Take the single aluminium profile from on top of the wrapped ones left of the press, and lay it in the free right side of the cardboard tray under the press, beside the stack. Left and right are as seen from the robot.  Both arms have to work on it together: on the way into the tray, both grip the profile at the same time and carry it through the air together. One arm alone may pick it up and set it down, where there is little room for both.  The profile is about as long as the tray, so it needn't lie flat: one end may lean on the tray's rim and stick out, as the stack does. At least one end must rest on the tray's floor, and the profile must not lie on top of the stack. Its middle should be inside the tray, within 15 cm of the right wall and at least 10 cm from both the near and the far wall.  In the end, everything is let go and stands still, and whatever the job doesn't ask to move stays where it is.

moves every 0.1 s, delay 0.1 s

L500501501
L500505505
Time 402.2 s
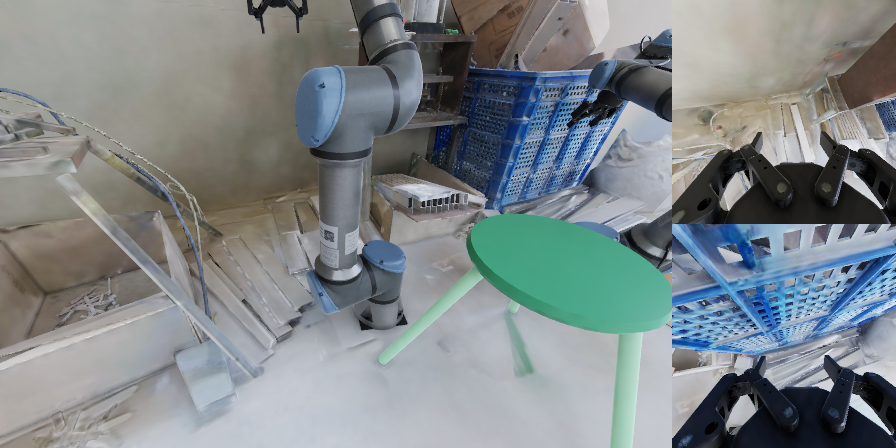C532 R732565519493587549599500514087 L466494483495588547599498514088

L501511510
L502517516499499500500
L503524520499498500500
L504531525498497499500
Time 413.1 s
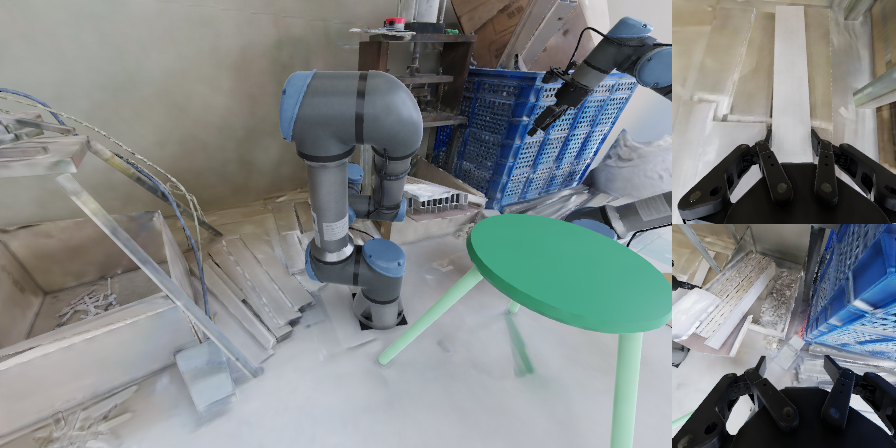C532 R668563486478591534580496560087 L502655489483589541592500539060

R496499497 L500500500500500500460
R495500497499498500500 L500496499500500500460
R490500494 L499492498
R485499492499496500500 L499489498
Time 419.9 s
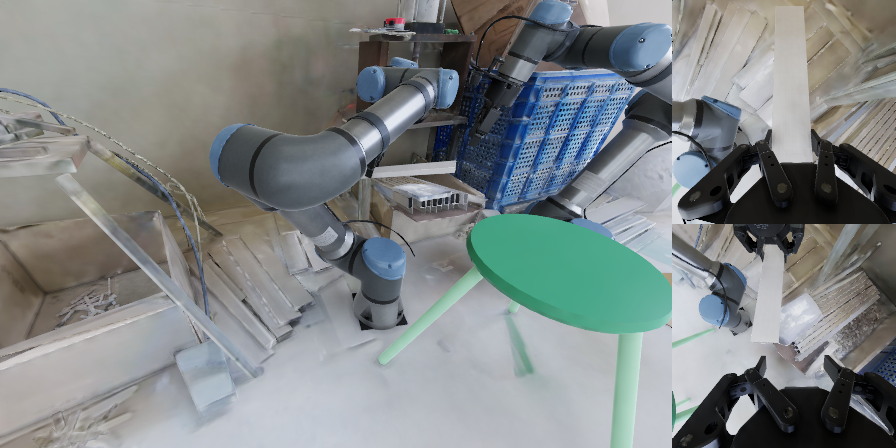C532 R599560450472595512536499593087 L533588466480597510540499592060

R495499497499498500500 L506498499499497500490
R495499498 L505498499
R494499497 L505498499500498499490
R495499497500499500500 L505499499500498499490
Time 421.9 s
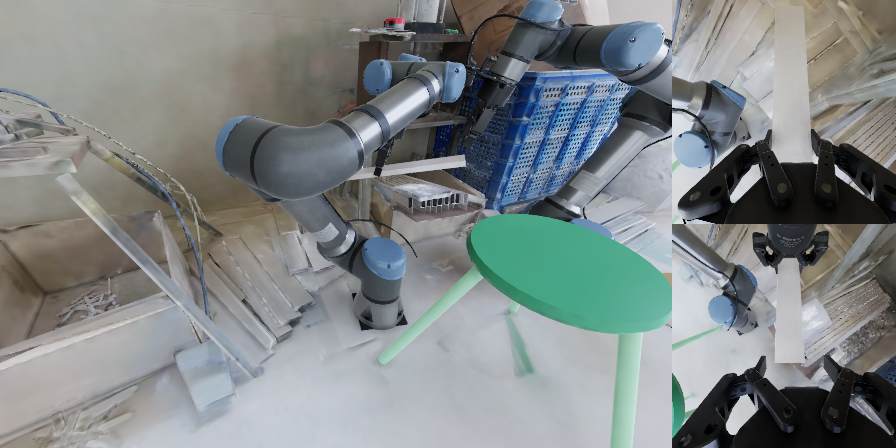C532 R593560447472596509531500595087 L538587464481598506532500595060

L501500500
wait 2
R498506500
R496512501
R495517501
R495515501
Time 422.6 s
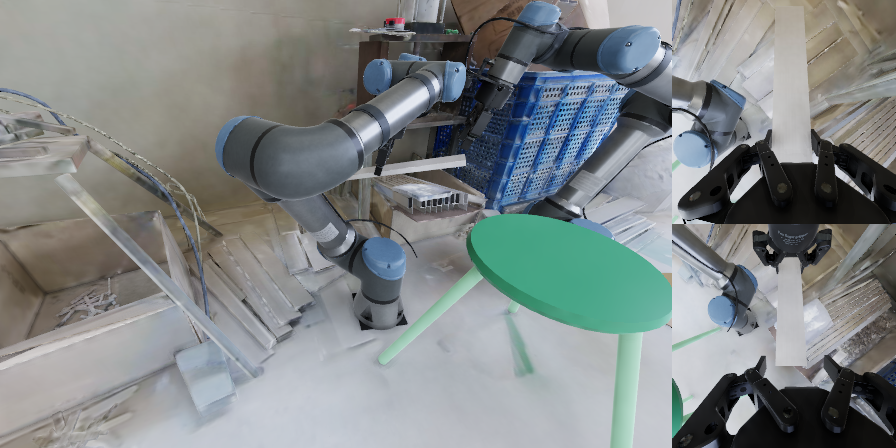C532 R591563447472595509531500595087 L538587464481598506532500595060

R495515501
R495516501
R495517501
R496516501
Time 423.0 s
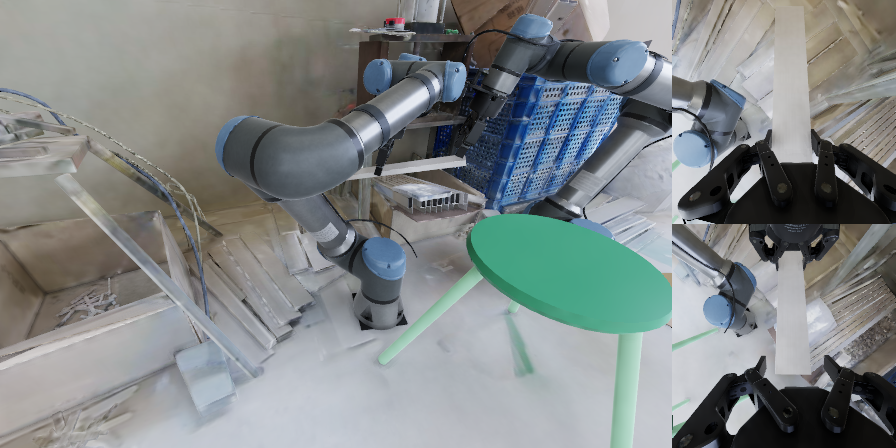C532 R589568447472595509531500595087 L538587464481598506532500595060

R496513501
R497512501
R497509500
R498507501
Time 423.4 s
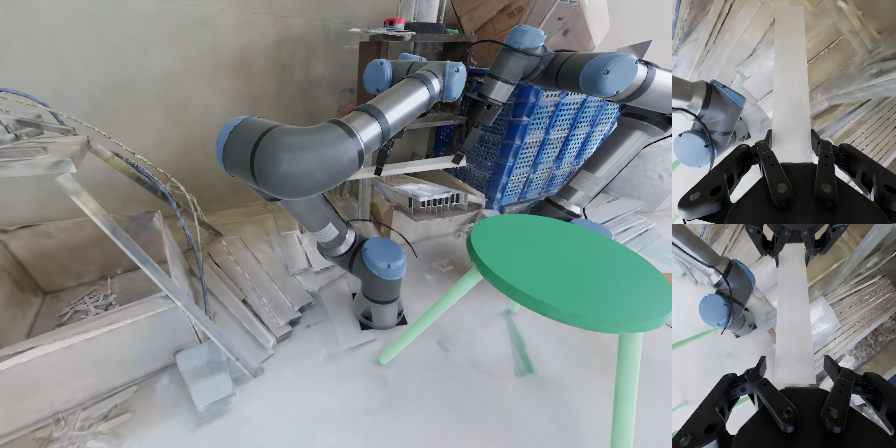C532 R588573447472595509531500595087 L538587464481598506532500595060

R499503500500500499460
R500502501500500499460
R501501500500500500460
R500500500500500500460
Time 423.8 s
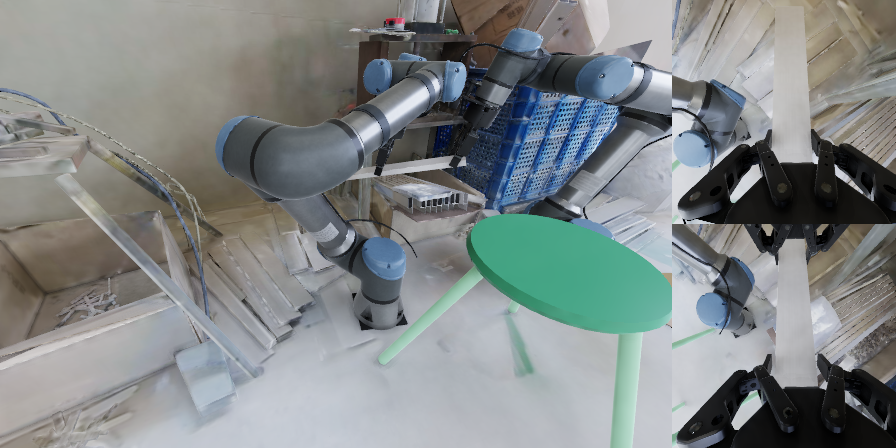C532 R588573447473596509531500595060 L538587464481598506532500595060

R500500500500500500460
R500500500500500500460
R500500500500500500460
hold
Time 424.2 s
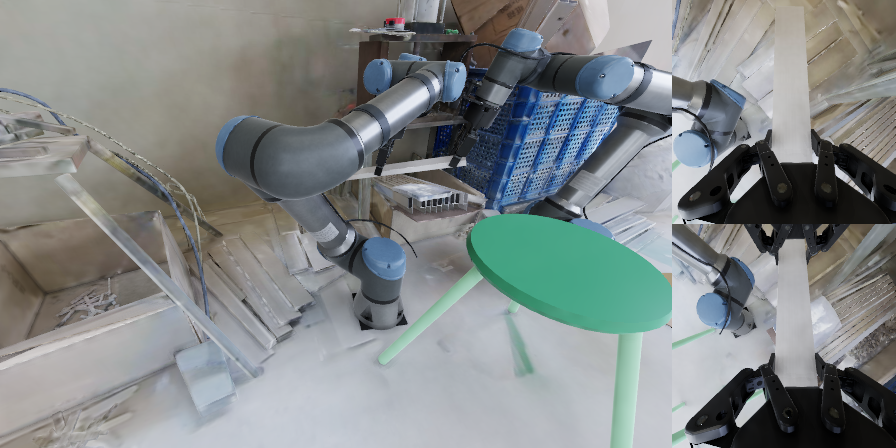C532 R589573447473596509531500595060 L539587465481598506532500595060

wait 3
R506500502 L505500502
R511500504 L511500503
R516501505 L516500505
R516501505 L516501505
R516501505 L516501505
R516501505 L516501505
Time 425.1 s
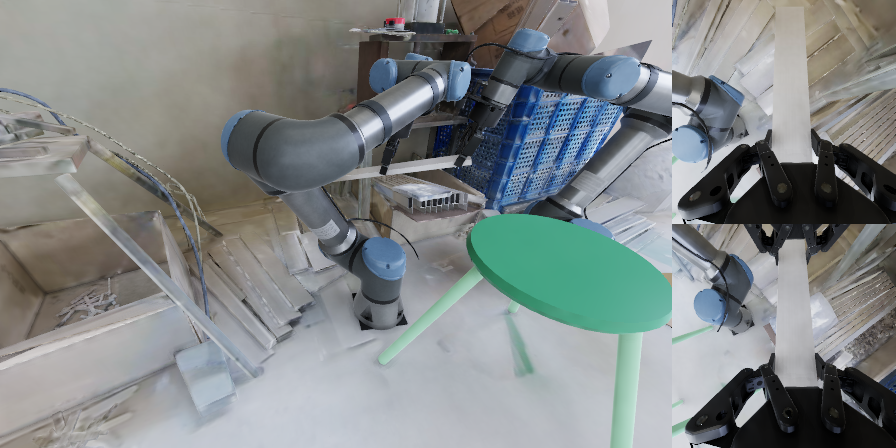C532 R594573449473596509531500595060 L545587466481598506532500595060

R516501505 L516501505
R517501505 L517501505
R516501505 L517501505
R515501504 L515500505
